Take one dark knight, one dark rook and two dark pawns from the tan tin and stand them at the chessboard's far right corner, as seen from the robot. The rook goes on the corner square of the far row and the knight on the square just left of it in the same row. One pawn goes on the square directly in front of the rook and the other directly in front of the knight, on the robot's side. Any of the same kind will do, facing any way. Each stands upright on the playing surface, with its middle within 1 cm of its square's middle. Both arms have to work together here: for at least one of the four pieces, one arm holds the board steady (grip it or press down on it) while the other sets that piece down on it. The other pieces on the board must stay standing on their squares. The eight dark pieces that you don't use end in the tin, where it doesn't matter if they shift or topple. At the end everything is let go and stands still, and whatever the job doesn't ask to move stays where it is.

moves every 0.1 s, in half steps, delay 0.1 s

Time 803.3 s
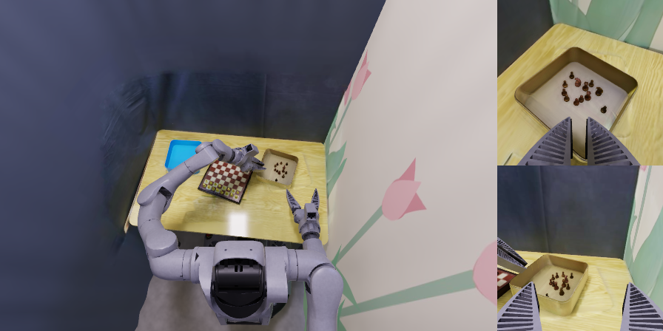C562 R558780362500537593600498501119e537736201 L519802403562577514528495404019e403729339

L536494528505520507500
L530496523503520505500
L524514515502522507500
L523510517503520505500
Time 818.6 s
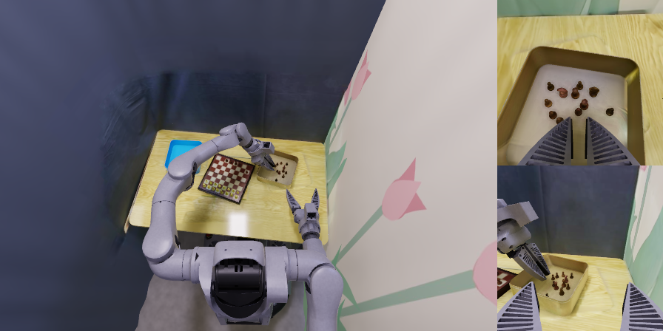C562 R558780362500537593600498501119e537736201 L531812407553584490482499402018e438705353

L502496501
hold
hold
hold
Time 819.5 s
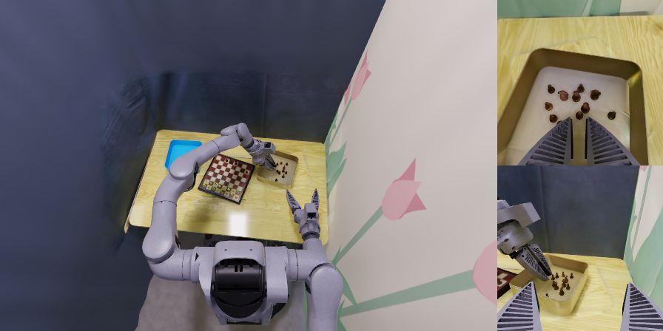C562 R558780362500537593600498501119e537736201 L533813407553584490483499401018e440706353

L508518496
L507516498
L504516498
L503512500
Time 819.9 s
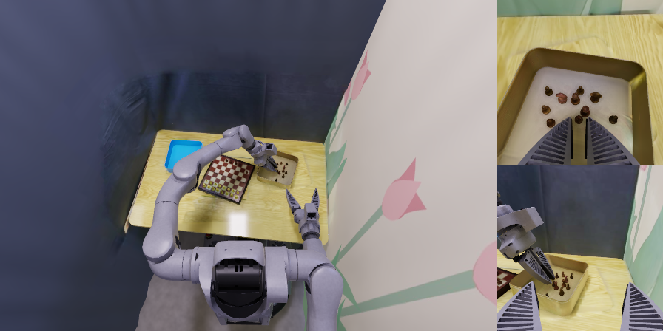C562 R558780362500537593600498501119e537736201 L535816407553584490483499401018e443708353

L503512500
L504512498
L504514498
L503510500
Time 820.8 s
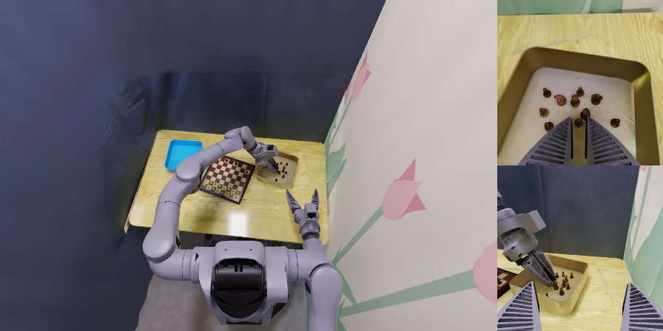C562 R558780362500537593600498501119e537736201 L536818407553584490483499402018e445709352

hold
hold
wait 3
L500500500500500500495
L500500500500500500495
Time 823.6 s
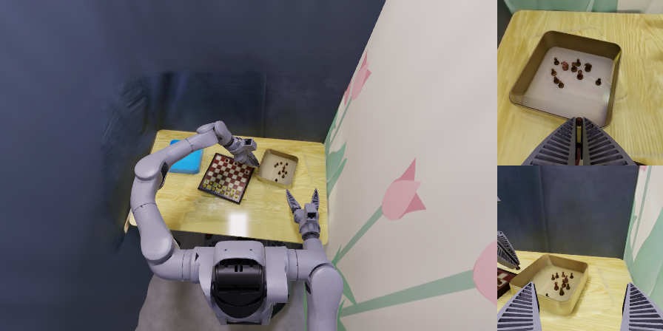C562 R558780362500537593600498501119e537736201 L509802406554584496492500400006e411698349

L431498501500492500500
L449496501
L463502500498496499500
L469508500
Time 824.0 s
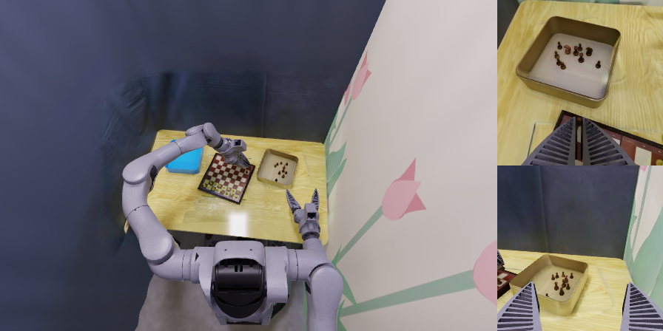C562 R558780362500537593600498501119e537736201 L498802407554584498496500400006e403698346

L471512497498498499500
L475512495
L481510497500498500500
L486506498
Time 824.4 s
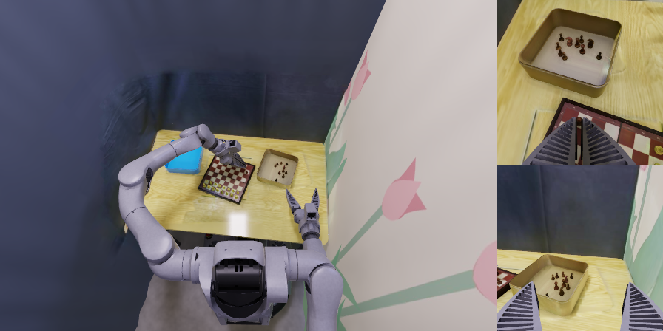C562 R558780362500537593600498501119e537736201 L492804406554584499498500400006e400698344

L488506498
L488506498
L491506498500498500500
L491504498
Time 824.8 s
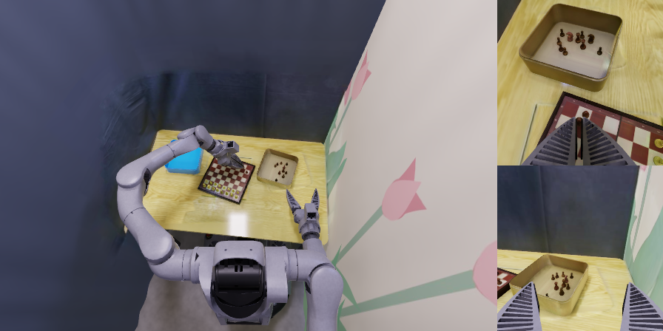C562 R558780362500537593600498501119e537736201 L490806406554584500499500400006e398699343

L491504498
L494502498
hold
hold
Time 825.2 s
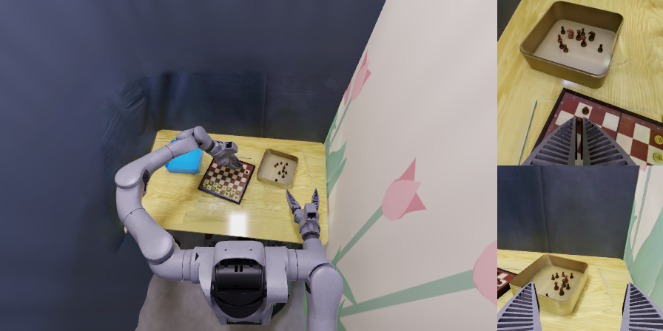C562 R558780362500537593600498501119e537736201 L488806406554584500499500400006e397699342

hold
L501514498
L500524500
L500524500
L503518500
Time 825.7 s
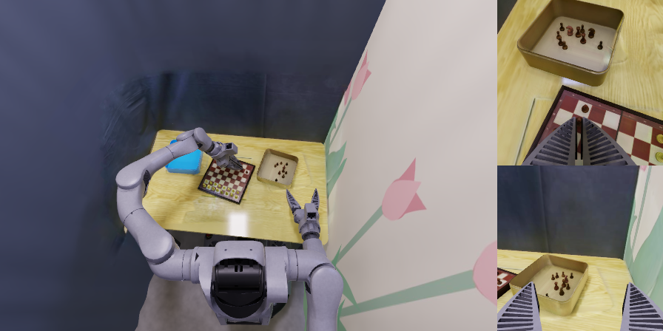C562 R558780362500537593600498501119e537736201 L488809406554584500499500400006e398701343

L502516501
L502514501
L502512501
L502508501
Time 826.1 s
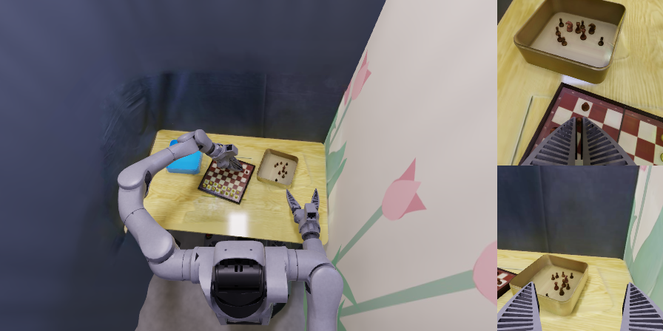C562 R558780362500537593600498501119e537736201 L488812406554584500499500400006e398702343

L502508501
L502510501
L502512501
L502506501
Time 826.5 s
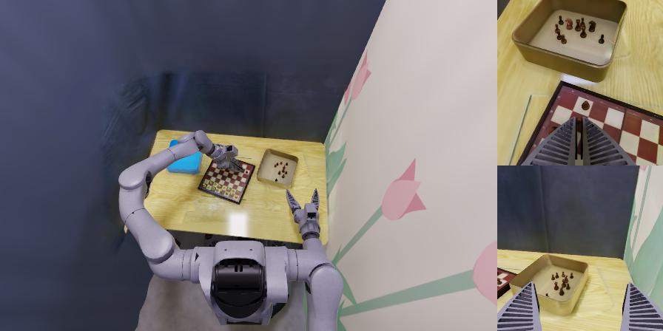C562 R558780362500537593600498501119e537736201 L488814406554584500499500400006e399703343

hold
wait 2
L502502501500500500514
L500500500500500500510
L500500500
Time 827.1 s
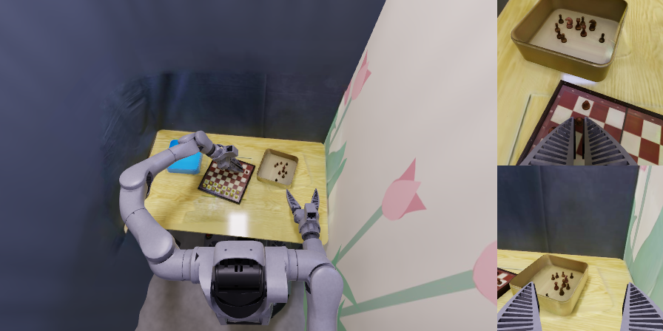C562 R558780362500537593600498501119e537736201 L488814406554584500499500400013e399703343

hold
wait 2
L500480500
L500462500
L524442499499498504500
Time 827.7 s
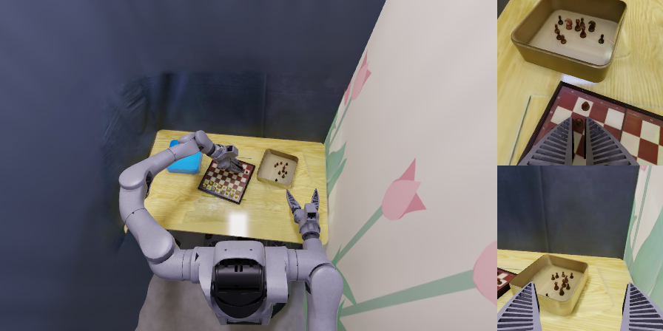C562 R558780362500537593600498501119e537736201 L488813406554584500499500400015e399702343

L551428499499498507500
L572448498501502508506
L575476498501502508506
L579488494499500507500
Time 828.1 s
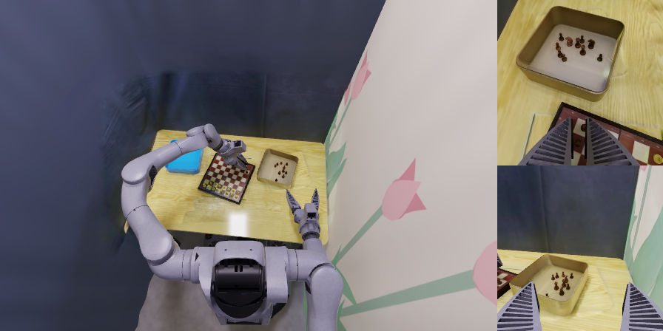C562 R558780362500537593600498501119e537736201 L498804406549587500499500400018e404697346

L556490495
L556492495500500503500
L565494498500500506500
L579494494499500507500
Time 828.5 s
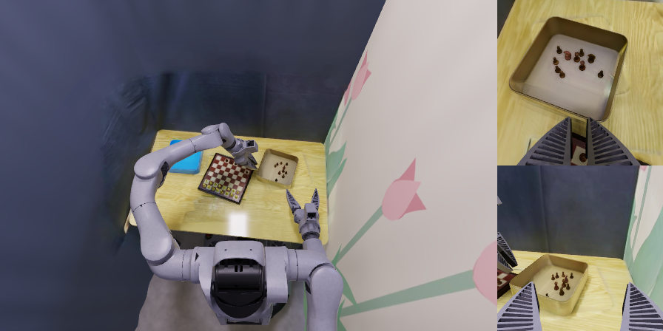C562 R558780362500537593600498501119e537736201 L509803405546589500500500400020e415696350

L556494495
L558496494499500504500
L566498496499500507500
L575496492500500506500
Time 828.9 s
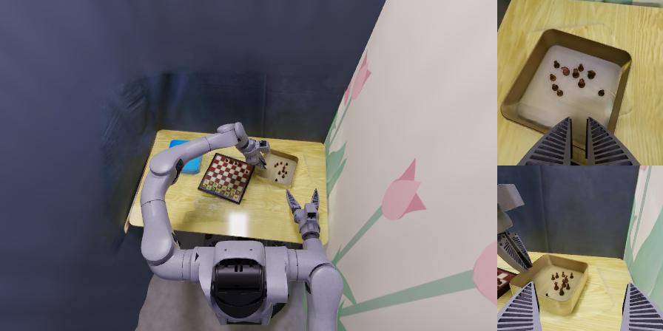C562 R558780362500537593600498501119e537736201 L521804405541591500500500400020e427695353

L556496493499500504500
L538508495
L529520496499500504500
L524526494
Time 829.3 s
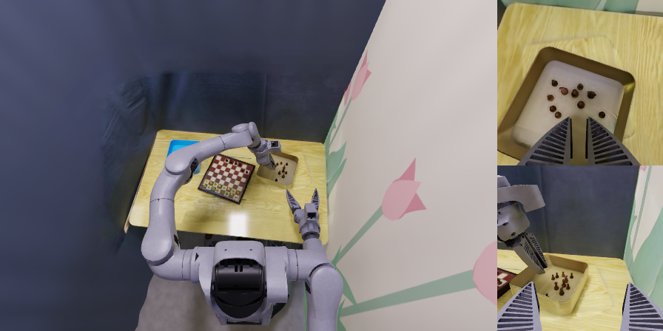C562 R558780362500537593600498501119e537736201 L531804405539592500500500400020e439695353

L521520491
L515516495499502502500
L512514495
L514510493499500502500
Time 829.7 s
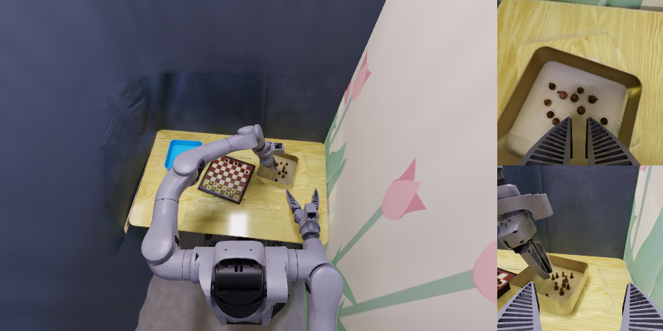C562 R558780362500537593600498501119e537736201 L535808404537593500500500400020e445697353

L510510495
L507510495
L505510497500500503500
L507510498
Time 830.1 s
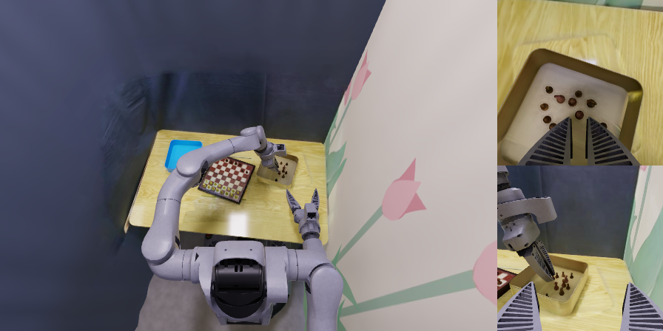C562 R558780362500537593600498501119e537736201 L536810404536593500500500400020e448698352

L505506497
hold
hold
hold
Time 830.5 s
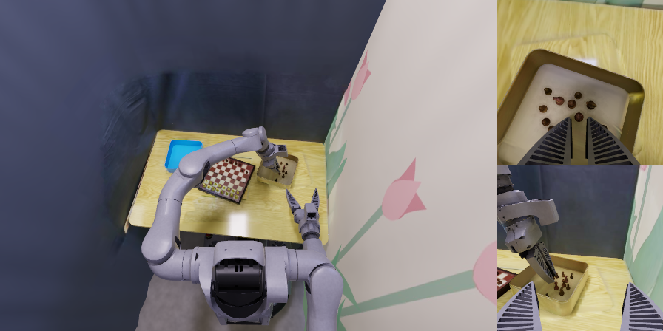C562 R558780362500537593600498501119e537736201 L537811403536593500500500400020e450699352

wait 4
L503510500
L506516500
L508516499
L508512499
L507512498
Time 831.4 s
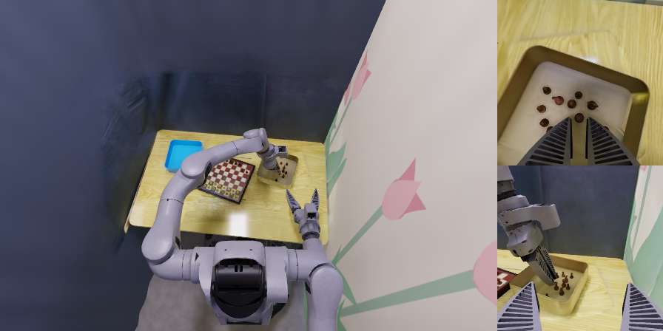C562 R558780362500537593600498501119e537736201 L538814404535594500500500400020e451700352

L507510498
L507508498
L508508499
L507510501
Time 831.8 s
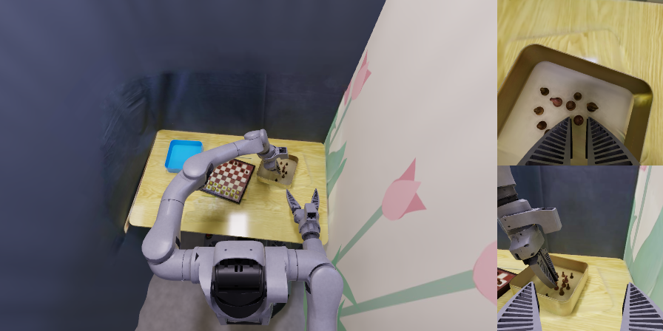C562 R558780362500537593600498501119e537736201 L539816403535594500500500400020e453701351

L506506500
L504502498
hold
hold
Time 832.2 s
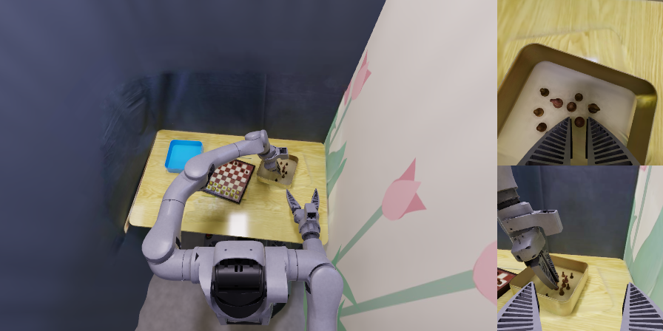C562 R558780362500537593600498501119e537736201 L539817404535594500500500400020e454702351

hold
hold
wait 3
L500500497500500500495
L501500498500500500495
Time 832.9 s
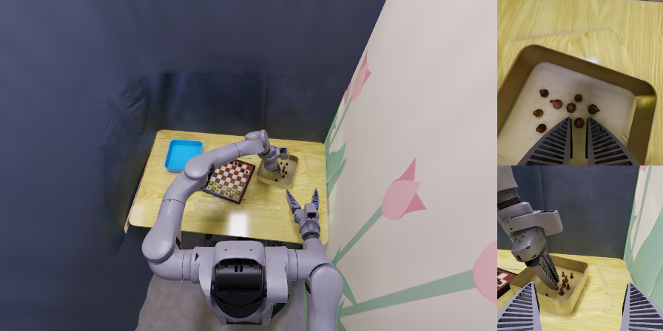C562 R558780362500537593600498501119e537736201 L539817404536593500500500400019e454702351

L499500502500500500493
L499500502500500500495
L500500500500500500495
L500500500500500500495
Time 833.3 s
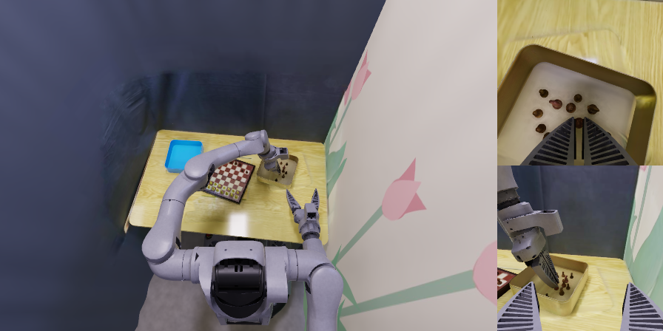C562 R558780362500537593600498501119e537736201 L539817404536593500500500400009e454702351

L500500500500500500495
L500500500500500500495
L500500500500500500495
L500482500500500500507
L500466500
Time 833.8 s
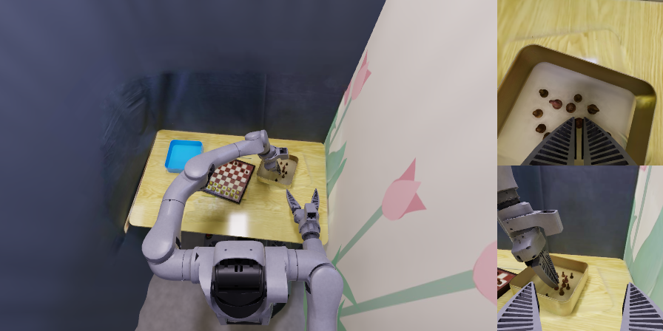C562 R558780362500537593600498501119e537736201 L539817403535594500500500400008e453701351

L493436502
L487418502498502499500
L461432512
L442454516500502500500
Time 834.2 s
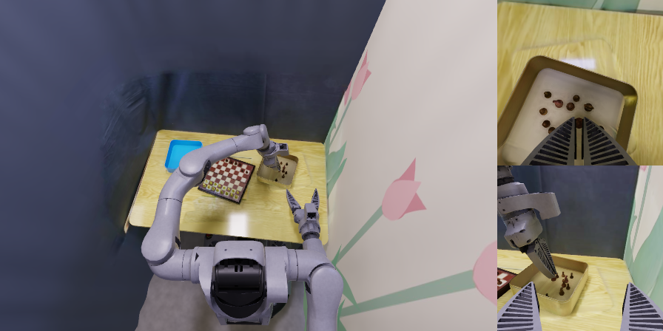C562 R558780362500537593600498501119e537736201 L537806403535594499498500400008e449696352

L435466515
L432480516
L429490516500502500500
L427496514
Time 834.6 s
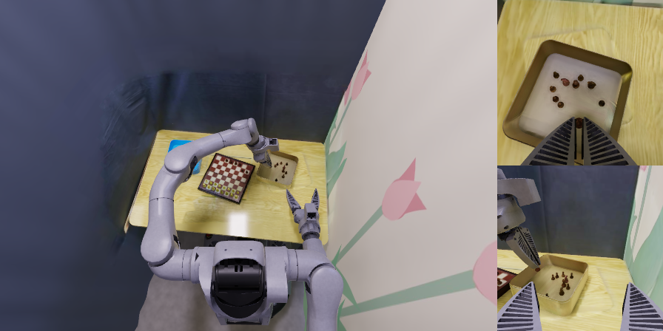C562 R558780362500537593600498501119e537736201 L524801406535594498497499400008e438691353

L428494517501502498500
L429496516501504498500
L435496515
L454496511
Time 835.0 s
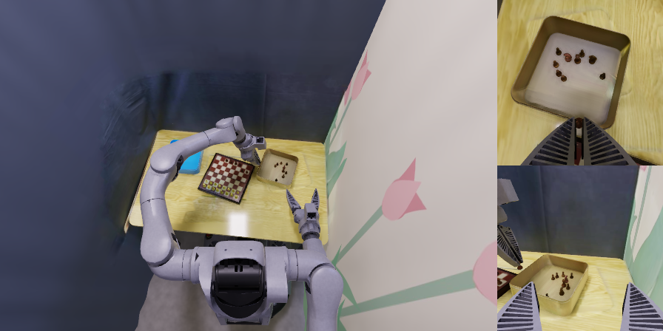C562 R558780362500537593600498501119e537736201 L510801408535593497494499400008e427690353

L465504510
L471510507
L475512505500502500500
L477512502
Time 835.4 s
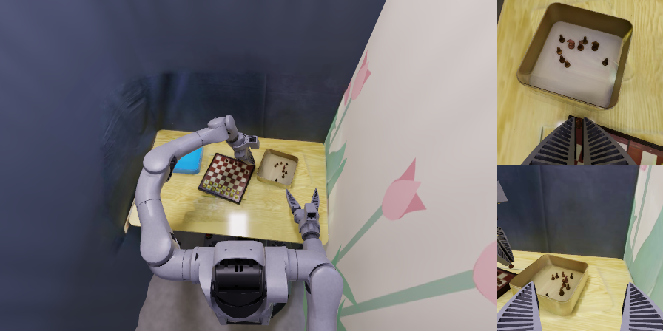C562 R558780362500537593600498501119e537736201 L503802410535593498494500400008e422690352

L482508503
L485508503
L489506501
L489506501
